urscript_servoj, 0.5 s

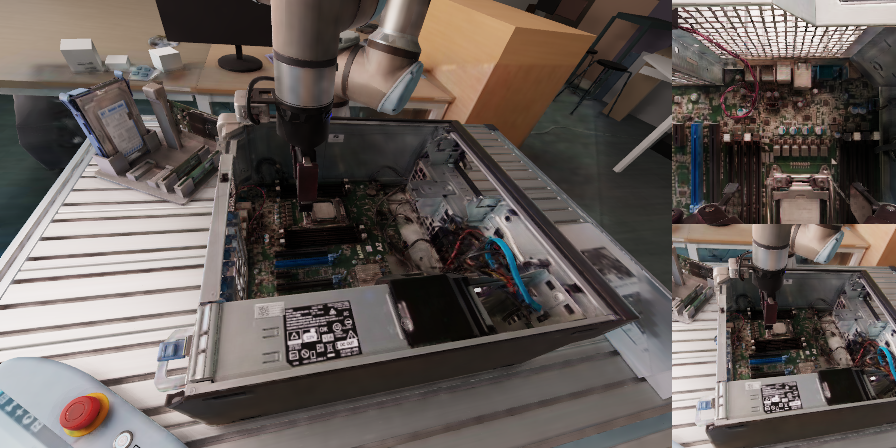R joints 50 -101 139 -130 -88 -129, 343 -108 87, 2 0 -100, -100 1 -2, 87. Camera 693 -158 410, -63 23 -75, 20 97 13
servoj([0.8807, -1.7573, 2.4228, -2.2647, -1.5411, -2.2451])
rq_move(0)

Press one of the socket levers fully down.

servoj([0.9481, -1.7594, 2.4534, -2.2943, -1.5428, -2.1774])
